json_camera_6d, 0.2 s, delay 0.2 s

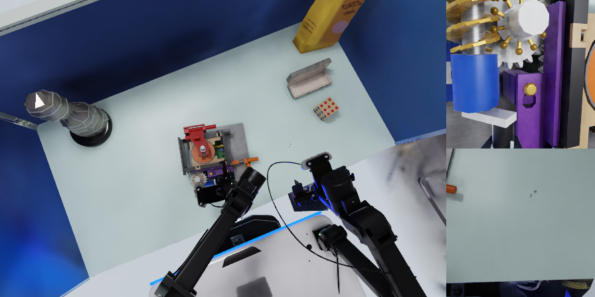R 253 84 768, -16 -30 94, 94 -35 5, 86. L -6 108 882, -30 -17 94, -16 -96 -22, 12. Camera 968, 0 -15 -99
{"right": {"position": [0.253, 0.084, 0.768], "rotation": [-0.313, -0.888, -0.337, 0.936, -0.349, 0.051], "gripper": 0.086}, "left": {"position": [-0.006, 0.108, 0.882], "rotation": [-0.939, 0.223, -0.264, -0.165, -0.960, -0.224], "gripper": 0.012}}

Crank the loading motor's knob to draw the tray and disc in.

{"right": {"position": [0.253, 0.084, 0.768], "rotation": [-0.312, -0.888, -0.337, 0.936, -0.349, 0.051], "gripper": 0.087}, "left": {"position": [-0.005, 0.120, 0.875], "rotation": [-0.937, 0.219, -0.272, -0.162, -0.963, -0.216], "gripper": 0.000}}
